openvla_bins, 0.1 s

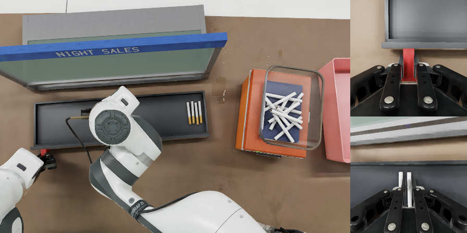R -227 -16 845, -31 -11 95, 95 -3 31, 14. L -400 122 816, -5 -19 98, 100 -8 3, 18. Camera 877, 2 -15 -99

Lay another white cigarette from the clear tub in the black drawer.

129 128 128 128 128 128 41 128 128 128 128 128 128 0
